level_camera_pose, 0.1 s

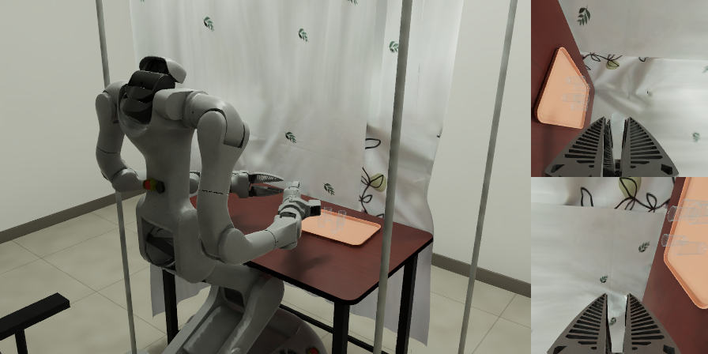R 114 714 1830, 13 1 99, 1 100 -1, 32. L 53 715 1869, 99 -1 -12, 0 -100 0, 36. Camera 890, 0 34 94, 100 0 0
R529679708513501599501600499032 L513679717599499488500400500036

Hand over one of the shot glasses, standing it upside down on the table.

R528679708513501599501600499031 L514679717599500488500400500037
